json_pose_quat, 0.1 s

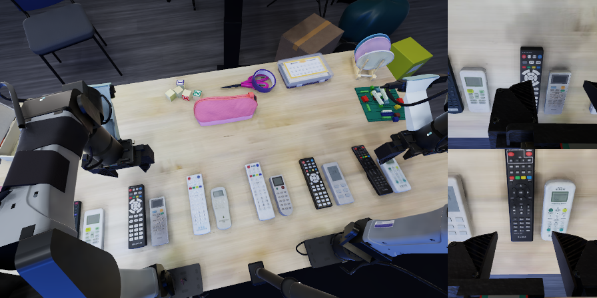R 201 -445 109, -1 0 -100, 1 -100 0, 75. L 297 287 129, -1 0 -100, 0 -100 0, 74. Camera 71 74 661, 40 -8 -91, -19 -98 0
{"right": {"position": [0.201, -0.445, 0.109], "rotation": [0.002, 1.000, 0.006, -0.005], "gripper": 0.075}, "left": {"position": [0.297, 0.287, 0.129], "rotation": [0.000, 1.000, 0.000, -0.005], "gripper": 0.074}}

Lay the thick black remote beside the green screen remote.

{"right": {"position": [0.199, -0.442, 0.114], "rotation": [-0.008, 1.000, 0.006, -0.011]}, "left": {"gripper": 0.075}}
